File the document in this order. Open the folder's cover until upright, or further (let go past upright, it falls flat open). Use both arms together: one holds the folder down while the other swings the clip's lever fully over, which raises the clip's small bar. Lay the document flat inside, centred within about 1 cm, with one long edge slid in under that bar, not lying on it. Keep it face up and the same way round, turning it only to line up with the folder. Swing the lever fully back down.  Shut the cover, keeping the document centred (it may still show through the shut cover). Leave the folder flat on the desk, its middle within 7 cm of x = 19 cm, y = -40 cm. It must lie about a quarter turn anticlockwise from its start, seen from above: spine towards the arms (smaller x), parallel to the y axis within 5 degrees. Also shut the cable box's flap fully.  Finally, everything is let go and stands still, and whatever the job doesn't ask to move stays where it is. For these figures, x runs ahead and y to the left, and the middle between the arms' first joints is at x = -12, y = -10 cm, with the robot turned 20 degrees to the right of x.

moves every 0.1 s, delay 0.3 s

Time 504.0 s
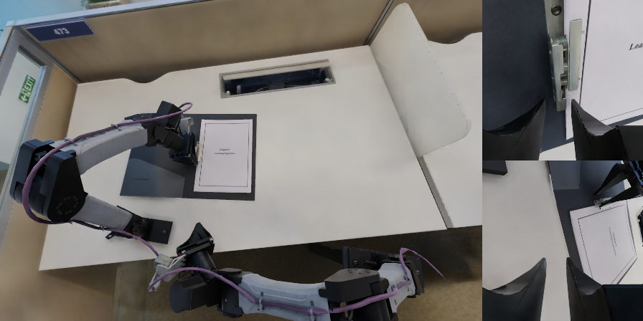C570 R450664250441538571525425561020 L441678313531595504595470492027

R510505482515498491500
R513505482515499491500
R514505479516499493500
R517508473518498492500
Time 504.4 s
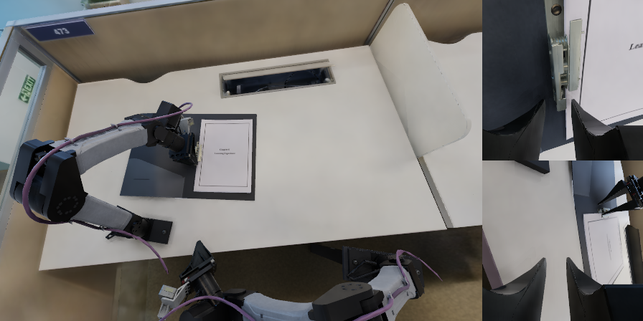C570 R451669236436531571514415550020 L441678313531595504595470492027

R515508478515499491500
R518507478515499490500
R519504479515500493500
R523505475517499493500
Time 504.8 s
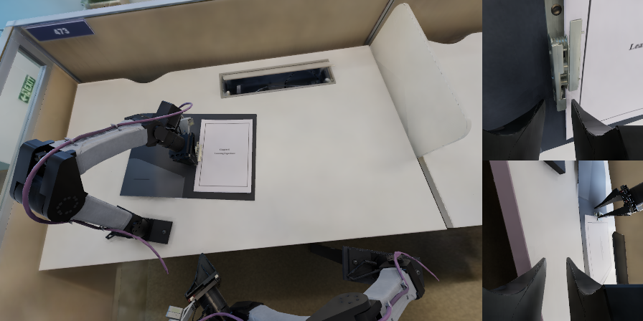C570 R454673227433526570508409541020 L441678313531595504595470492027

R519506480514500493500
R522507480515500491500
R525505481515501493500
R527505478516501493500
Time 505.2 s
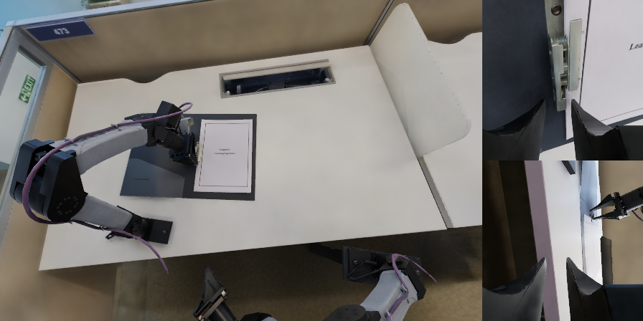C570 R459676217430520569503405531020 L441678313531595504595470492027

R523505482514501492500
R522504486513501493500
R520500491511502495500
R519500492511503495500
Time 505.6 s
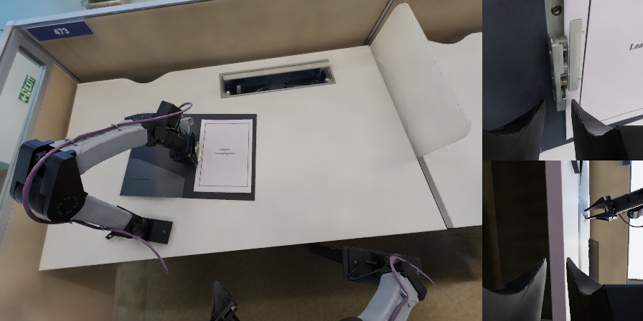C570 R465679208428515567498402520020 L441678313531595504595470492027

R517501492510503495500
R515500495509503495500
R513499497507503496500
R511499498506503497500
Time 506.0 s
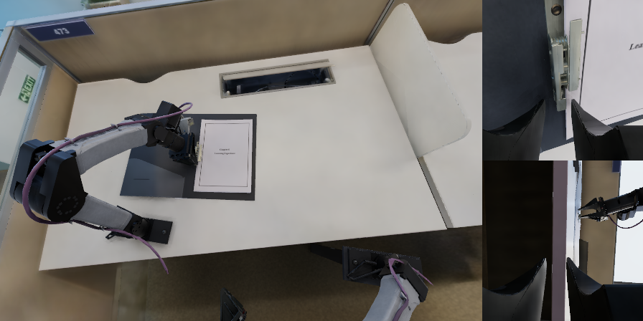C570 R470680204427512567495401512020 L441678313531595504595470492027

R510499498506503498500
R510499497506503497500
R510500497506503496500
R508499499505503497500
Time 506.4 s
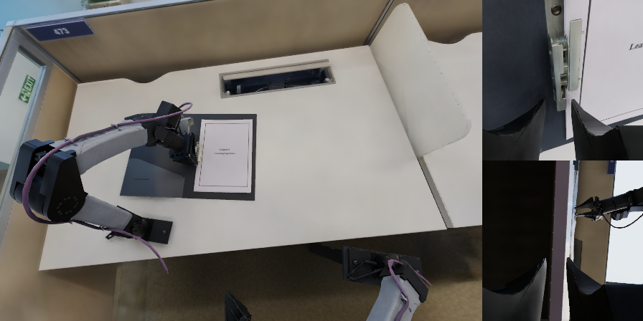C570 R472681202426511567494401510020 L441678313531595504595470492027

R507498501505503498500
R505498503504503498500
R505498503504503498500
R504497503503503498500
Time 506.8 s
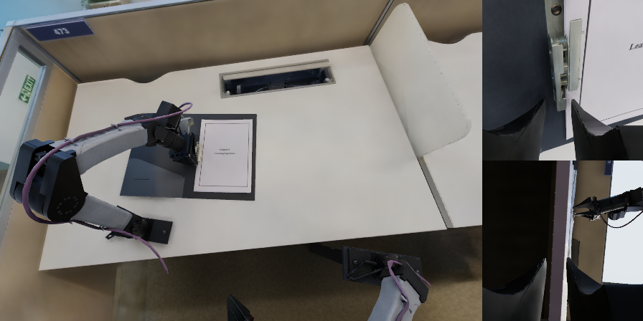C570 R474681200426510567493400507020 L441678313531595504595470492027

R504497503503503498500
R503498502502503499500
R502498501
R500498500
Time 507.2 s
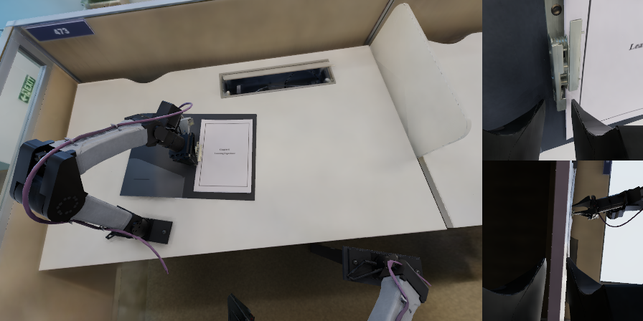C570 R474681201427509568492400505020 L441678313531595504595470492027

R499498499
R498498499
R498498499
R498498498
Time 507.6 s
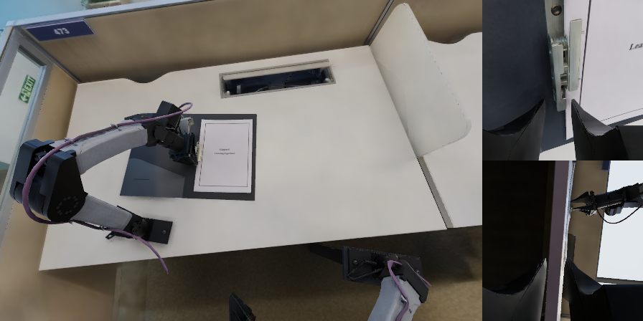C570 R475681201429509569491400504020 L441678313531595504595470492027

R498498498
R498498499
R498498499
R498498499
R498498499
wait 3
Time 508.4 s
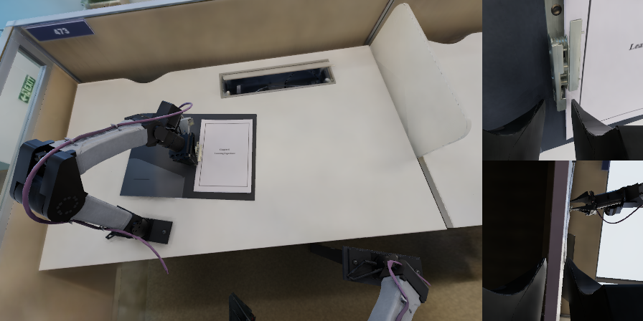C570 R475681201429509569491400504020 L441678313531595504595470492027

R500500500500500500534 L500499500500500500473
R500500500500499500534 L500498500500500500473
R500500500500499500519 L500498500500500500490
L500498501500500500490
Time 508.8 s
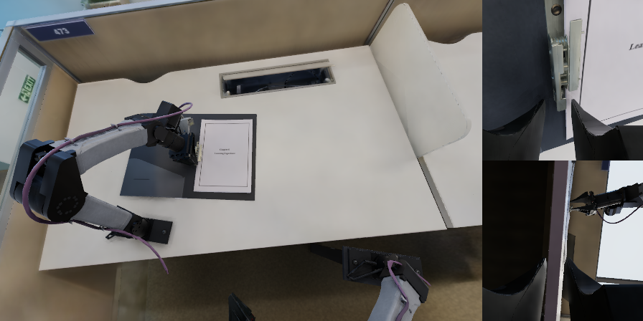C570 R475681201429509569492400504035 L441678313531595504595469492010

L514496504500499500490
L527493508
L540493512
L547493514501497500490
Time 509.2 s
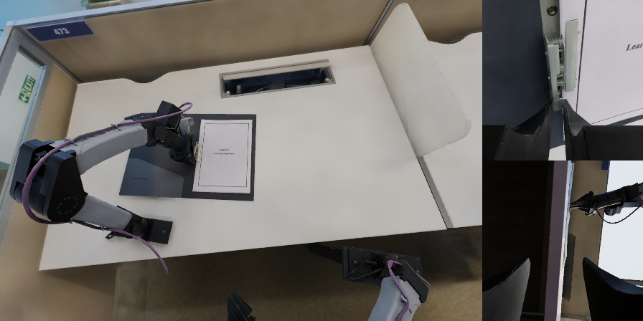C570 R475680201429509569492400504054 L441678313531595504595470492010

L535494512501496499490
L535494509500494499490
L540494509500493499490
L536493509501495499490
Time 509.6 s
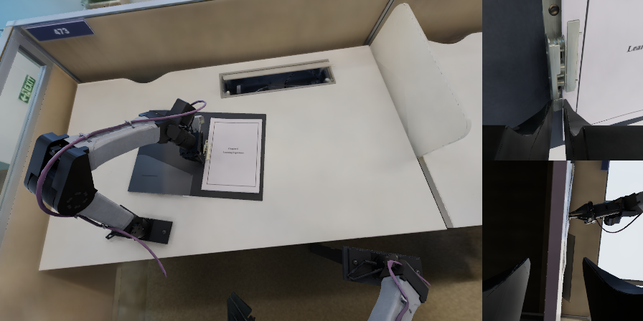C570 R475680201428509569492400504054 L454678314529595504595471491010

L538494504501494499490
L540494501501492499490
L535494502501493499490
L537494498501491498490
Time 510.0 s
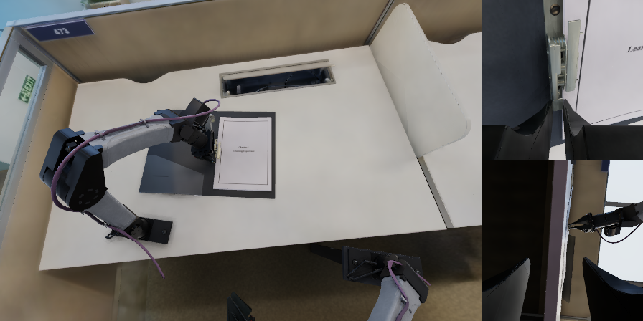C570 R475681201428509569491400504054 L464677314529596505596472495010

L539494495501489498490
L534494498502491498490
L535494493502490498490
L536494490502488498490
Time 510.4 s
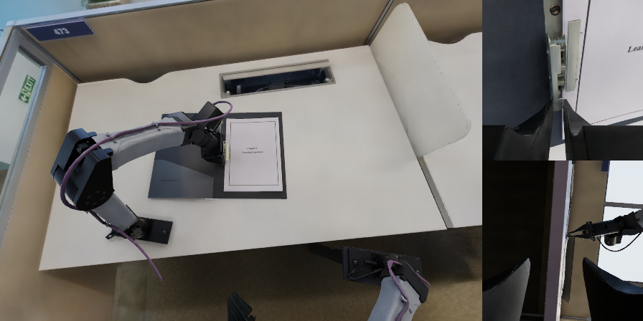C570 R475681201428509569491400504054 L473677310528596506596472500010

L532494493502489498490
L532494488502488498490
L533494485502486498490
L528494489502488498490
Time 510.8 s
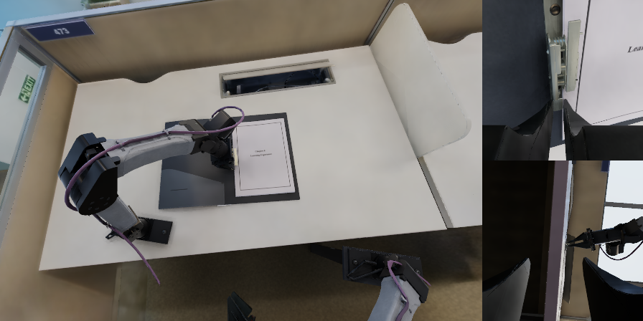C570 R475681201428509569491400504054 L481677304527596508596472506010

L528494484502487498490
L529494480501484498490
L526493482500484497490
L526493478500484497490
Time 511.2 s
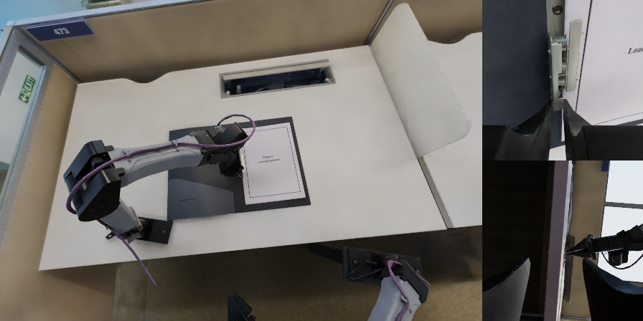C570 R475681201428509569491400504054 L486678298525596512596473511011

L525494476500483498490
L521494482501486498490
L520494480501487498490
L518494483501487498490
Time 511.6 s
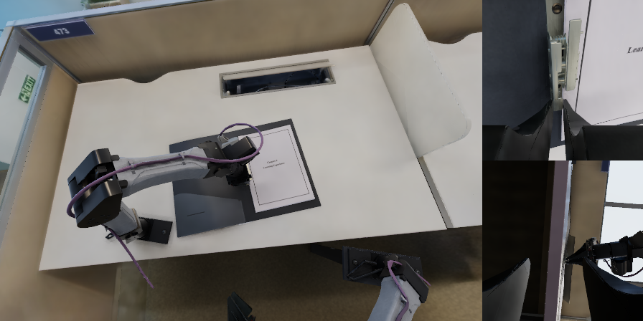C570 R475681201428509569491400504054 L493677289524596515593473523010

L517494482501487498490
L515494487501490498490
L514495491502490499490
L513496494502491499490
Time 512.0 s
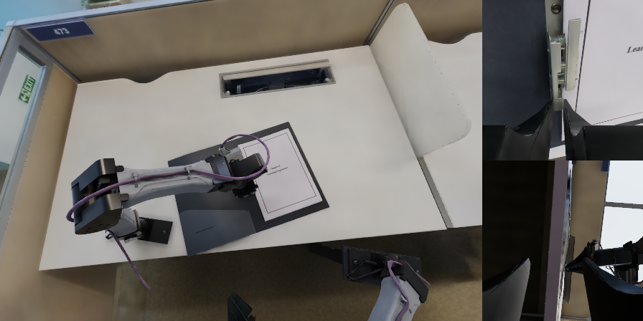C570 R475681201428509569491400504054 L497677281523596517591473532010

L513497494502493499490
L512498495502494499490
L511498496502494499490
L511498495501495499490
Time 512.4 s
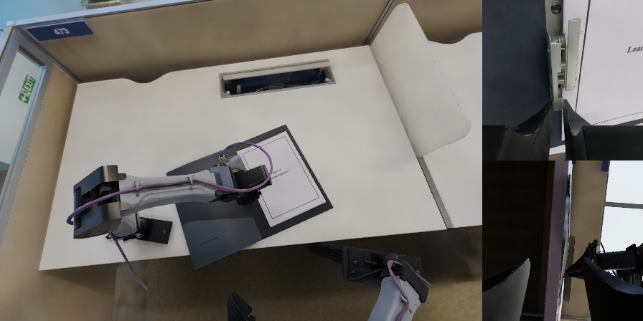C570 R475681201428509569491400504054 L499677276522596518588473538010

L511499495501495499490
L511499495501495499490
L510499497501496499490
L509499499501497499490
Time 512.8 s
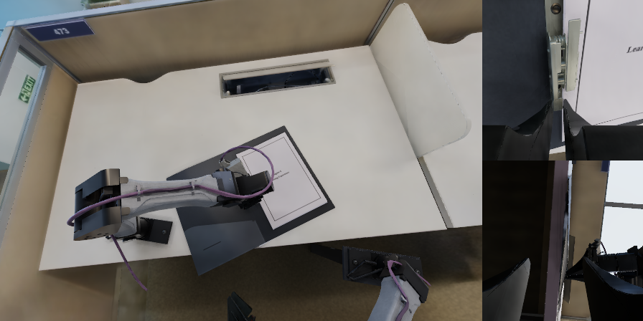C570 R475681201428509569491400504054 L500678275521596520587472540010

L508498501
L508498501
L508498501
L508498501
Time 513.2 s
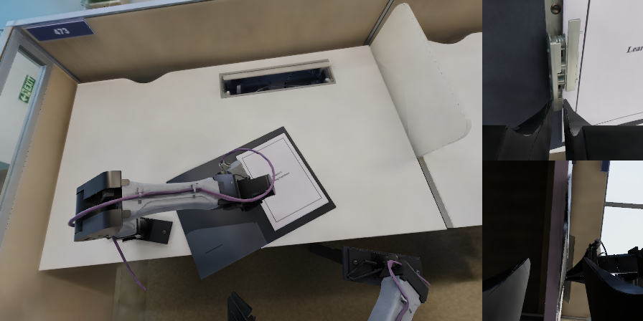C570 R475681201428509569491400504054 L500678274521596521586472542010

L506499501
L503499501
L502499501
L502499501
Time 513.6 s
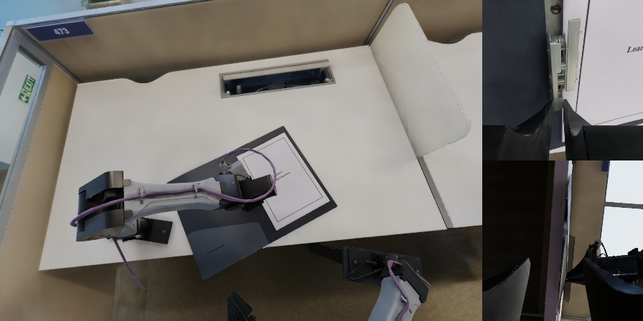C570 R475681201428509569491400504054 L501678274521595521586471543010

L501499501
hold
hold
hold
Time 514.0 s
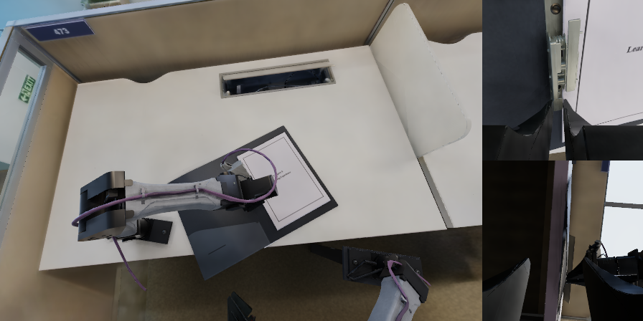C570 R475681201428509569491400504054 L502678274521595521585471543010

R491500512500501500500 L500499500500500500514
R482500524 L500499501500500500505
R476500533501502499500 L499496499
R472502540502502498500 L496495497
R473504535 L493481494
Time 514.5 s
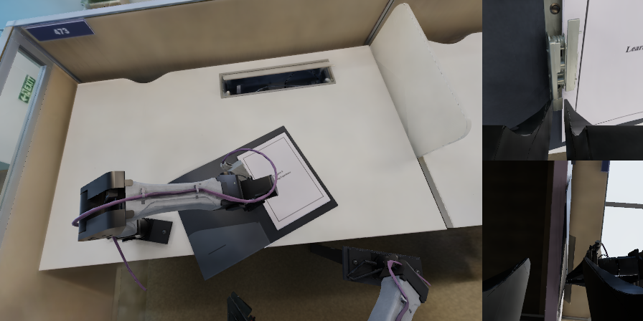C570 R473680204428509569493400505054 L503677274522595522585470543017

R475505528501498497500 L491466491
R479506523501498497500 L493456490
R479505521501498498500 L505460507502504494500
R480505522 L514472524504507493500
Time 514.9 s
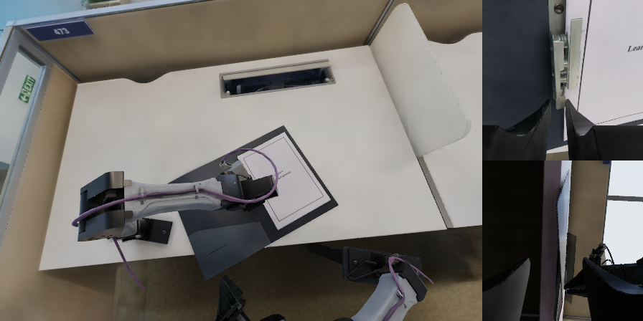C570 R467680216431509572493400505054 L500675273518596522586474544015

R480506524 L516485534505510496500
R484505518 L509493529504509498500
R489493512496500501500 L509499529504511500500
R493481506492501503500 L508502531504512501500
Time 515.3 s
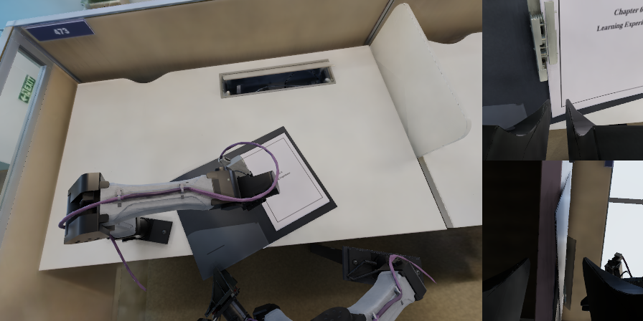C570 R463680223431509571492400505054 L504663277525594524586467539015

R495466505488503507500 L512500539505513499500
R494458505488504512500 L508501528504511500500
R496456507486505515500 L506500527504512500500
R500464510486506512500 L506500530505512500500
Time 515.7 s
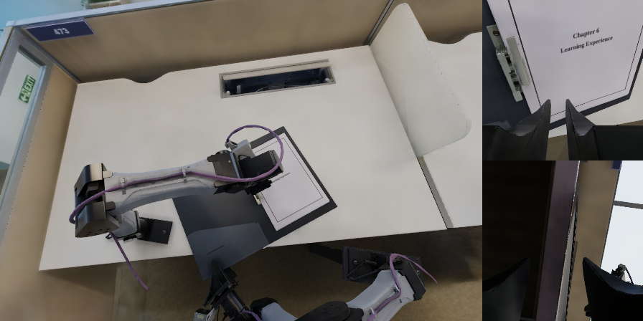C570 R462681226432516572485401507054 L508661289530591528587462531015

R502463511484507511500 L508499538506513500500
R500465510487506512500 L504501530504510501500
R499463509486506515500 L502502529505511501500
R501466509486506514500 L502501532505512500500
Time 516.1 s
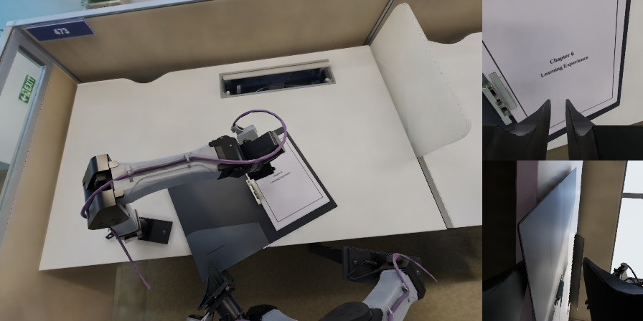C570 R463670227435521573492402521054 L511659301534588533589459520015

R502465510484506514500 L503500540507512500500
R499467509487505514500 L501502531505510501500
R499466509487506516500 L499502530505511502500
R501468510487507514500 L499502532506511501500
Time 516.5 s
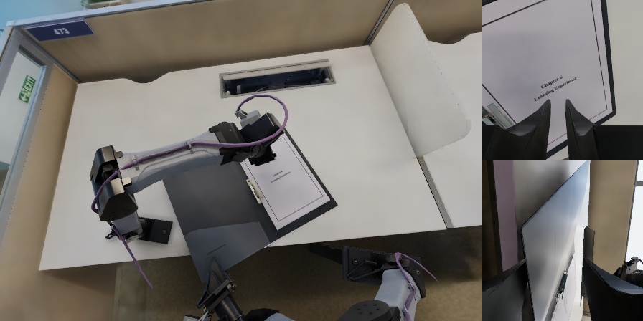C570 R465665228437525573497405530054 L513657311537586536589457511015

R503466510486508514500 L499500540508512501500
R499467509488507514500 L497503531505509502500
R498464509488509517500 L495503531506510502500
R500464509488510516500 L495502533507511502500
